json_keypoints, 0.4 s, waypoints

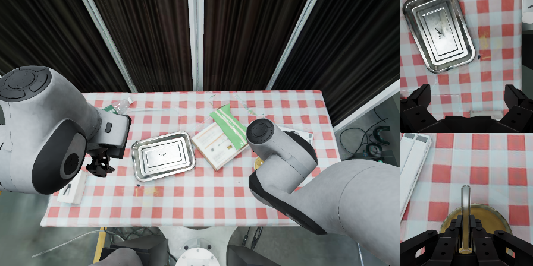R 431 -258 110, 8 -43 -90, -99 -16 -1, 7. L 332 254 320, 1 0 -100, -100 -3 -1, 85. Camera 186 0 884, 38 5 -92, 12 -99 0
{"right": {"points": [421.9, -206.6, 218.4, 444.8, -255.9, 110.6, 418.0, -260.1, 110.2]}, "left": {"points": [330.7, 253.8, 439.6, 279.1, 252.8, 319.2, 384.0, 255.7, 319.9]}}

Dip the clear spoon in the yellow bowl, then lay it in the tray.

{"right": {"points": [418.6, -53.9, 280.2, 434.0, -84.6, 164.8, 414.3, -87.8, 164.8]}}
